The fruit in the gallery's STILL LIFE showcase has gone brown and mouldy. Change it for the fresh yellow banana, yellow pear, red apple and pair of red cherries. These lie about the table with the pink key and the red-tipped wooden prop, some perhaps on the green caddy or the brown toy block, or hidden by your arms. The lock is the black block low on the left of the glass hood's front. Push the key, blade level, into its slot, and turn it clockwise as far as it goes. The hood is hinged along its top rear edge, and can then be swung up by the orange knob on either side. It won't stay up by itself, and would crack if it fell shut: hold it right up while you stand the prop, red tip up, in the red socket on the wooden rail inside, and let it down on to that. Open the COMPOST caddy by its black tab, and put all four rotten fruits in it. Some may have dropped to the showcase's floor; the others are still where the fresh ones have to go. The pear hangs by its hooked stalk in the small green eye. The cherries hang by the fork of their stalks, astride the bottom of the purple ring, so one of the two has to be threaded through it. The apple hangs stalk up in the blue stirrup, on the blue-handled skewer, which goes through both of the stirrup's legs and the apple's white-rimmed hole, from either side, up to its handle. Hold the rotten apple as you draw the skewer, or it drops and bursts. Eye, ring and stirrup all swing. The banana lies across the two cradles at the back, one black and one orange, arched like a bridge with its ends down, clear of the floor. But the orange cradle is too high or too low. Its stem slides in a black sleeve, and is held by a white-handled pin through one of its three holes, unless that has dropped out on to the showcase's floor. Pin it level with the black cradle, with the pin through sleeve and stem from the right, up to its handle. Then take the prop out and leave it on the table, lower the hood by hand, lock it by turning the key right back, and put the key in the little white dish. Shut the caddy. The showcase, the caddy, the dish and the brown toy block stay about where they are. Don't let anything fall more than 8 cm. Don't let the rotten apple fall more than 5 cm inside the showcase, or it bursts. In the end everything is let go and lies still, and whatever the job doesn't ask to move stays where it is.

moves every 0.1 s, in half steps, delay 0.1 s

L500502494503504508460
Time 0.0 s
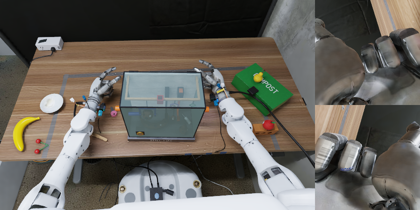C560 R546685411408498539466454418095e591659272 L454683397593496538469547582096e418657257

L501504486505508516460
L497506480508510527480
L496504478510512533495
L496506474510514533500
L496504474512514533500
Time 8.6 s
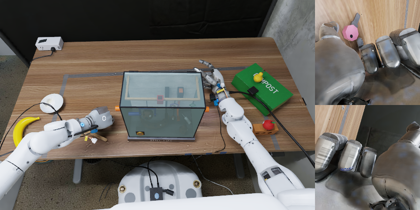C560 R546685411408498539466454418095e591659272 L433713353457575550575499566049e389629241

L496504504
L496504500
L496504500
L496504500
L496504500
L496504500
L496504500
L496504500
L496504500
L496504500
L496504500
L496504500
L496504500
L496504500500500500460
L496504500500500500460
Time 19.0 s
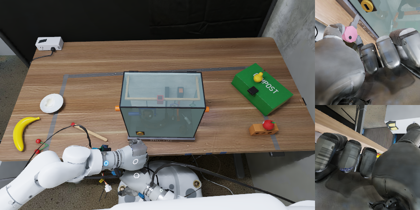C560 R459715287450584519539541418095e585660217 L478696312493568573599498511028e388624227

L513500511e510522507
L515496513504504498490
L513496517506504498490
L507498511
L501494508
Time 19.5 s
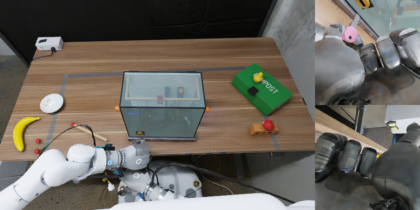C560 R459715287450584519539542418095e585660217 L482697313496567574600498507028e389628229

L499494508
L500496506
L500496504
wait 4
L498500506
L495500510500498496490
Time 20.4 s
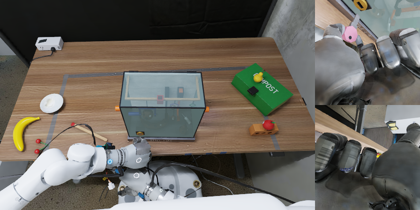C560 R459715287450584519539542418095e585660217 L482696314496566575600497507028e389628229

L493500514500496496490
L493502512500496496490
L498502504
hold
hold
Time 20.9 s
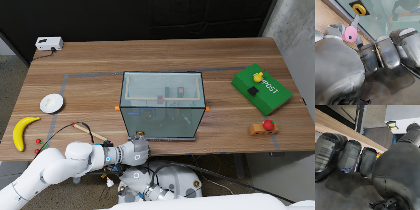C560 R459715287450584519539542418095e585660217 L481696317497566575599494509028e389628228

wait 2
L498502502500496500490
L498502502500494500490
L500500500500494500490
L502500498500494500490
hold
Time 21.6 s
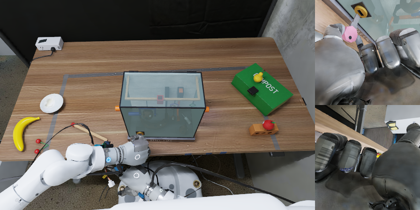C560 R459715287450584519539542418095e585660217 L480696317493565575599495513028e389629227

hold
hold
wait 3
L500500502500502500490
hold
L500500504500504500490
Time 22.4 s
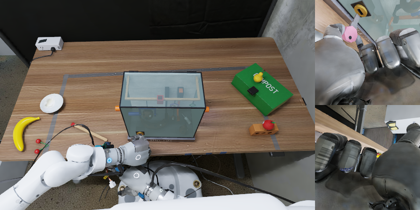C560 R459715287450584519539542418095e585660217 L481696317494566575599494513028e390629227

L500500506500506500490
L497500508
L497498512500504502490
L499500512
L499496518
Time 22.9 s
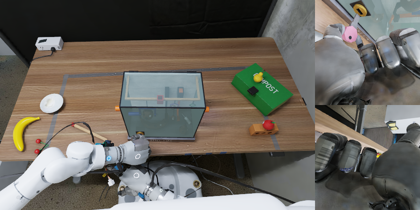C560 R459715287450584519539542418095e585660217 L481696317496567575599494510028e390629229

L499498520
L501498518
L499498516
L499496514
L499494512
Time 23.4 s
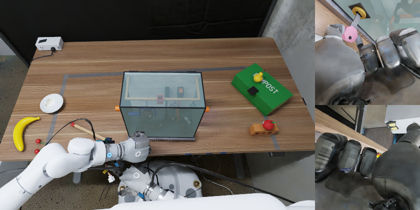C560 R459715287450584519539542418095e585660217 L481697319497567574599495509028e390631232

L497494512
L497494512
L497494512
L497494512
L497494512
L497494512
L497494512
L497494512
L497494512
L497494512
L497494512
L498494504
L498492498
L499496490
L501498486
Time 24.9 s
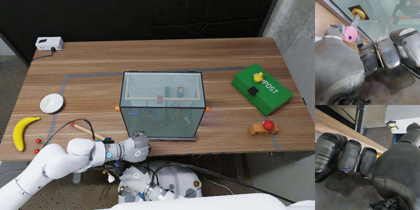C560 R459715287450584519539542418095e585660217 L481696319496566575599495510028e390630231

L499498484
L497502482
L499504486
L499504492
hold
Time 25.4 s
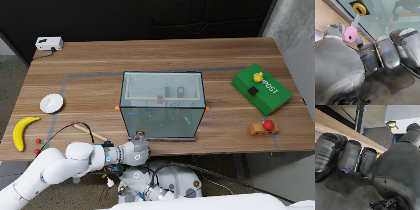C560 R459715287450584519539542418095e585660217 L481696316496566575599494510028e389628229

hold
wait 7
L500500502496502500490
L500502502494504500490
L501498508494504500490
L502498506492504501490
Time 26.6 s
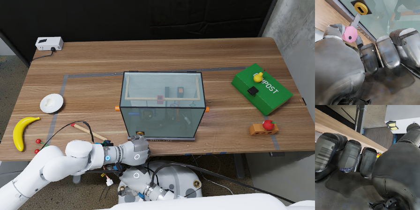C560 R459715287450584519539542418095e585660217 L481697316498569572600495508028e389628230

L501496508
L499494510
L502498502
hold
hold
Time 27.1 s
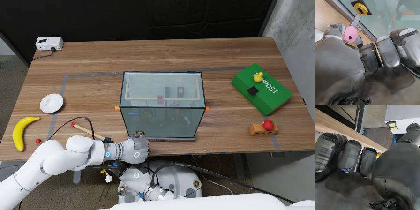C560 R459715287450584519539542418095e585660217 L481696317498570571600496507028e389629233

L502498502
L502498506496500502490
L501498512
L502494522
L500496524
L501498518
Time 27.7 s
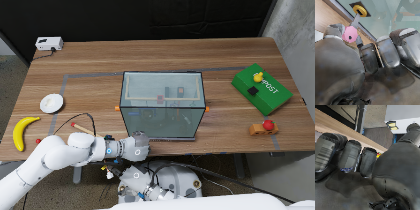C560 R459715287450584519539542418095e585660217 L481697319497572570600497507028e390631236

L501498516
L499498514
L499494512
L499494512
L499494512
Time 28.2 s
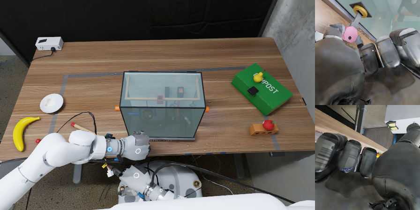C560 R459715287450584519539542418095e585660217 L481697319498573569600497506028e390632237

L499494512
L499494512
L499494512
L499494512
L499494512
L499494512
L499494512
L499494512
L499494512
L500492506
L498492500
L498494494
L501498484
L501498482
L499502480
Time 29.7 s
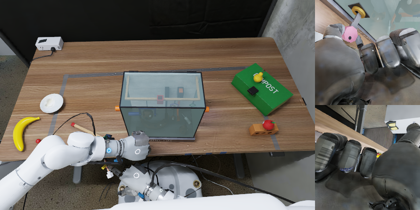C560 R459715287450584519539542418095e585660217 L481696319498571570600496507028e390631236

L499504482
L501504488
L500502496
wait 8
L500500500498502500490
L500502502494502500490
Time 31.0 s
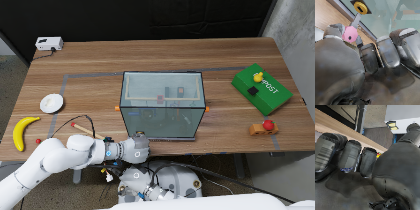C560 R459715287450584519539542418095e585660217 L481696316498572569600497506028e389630235

L497500508494502502490
L497496510494502502490
L499494512
L499494512
L502498504
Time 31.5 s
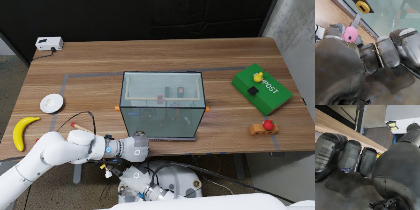C560 R459715287450584519539542418095e585660217 L481696316498575566600498505028e389630238

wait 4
L500498502502500500490
L500498502504498498490
L500498502
L498504494502498500490
L498502498
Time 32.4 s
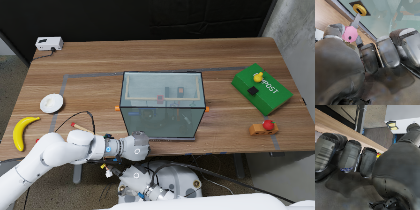C560 R459715287450584519539542418095e585660217 L481696318498573568600496507028e390630237

L498502498502498500490
L498500500504496498490
hold
L500504494502498500490
L500502500
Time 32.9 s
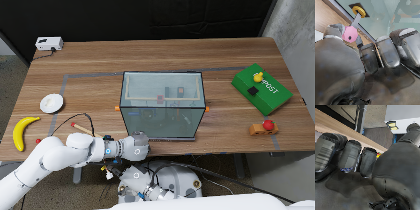C560 R459715287450584519539542418095e585660217 L481695318497571570600495509028e389630235

L500500506
L499500510
L499500516
L499500518
L499498518
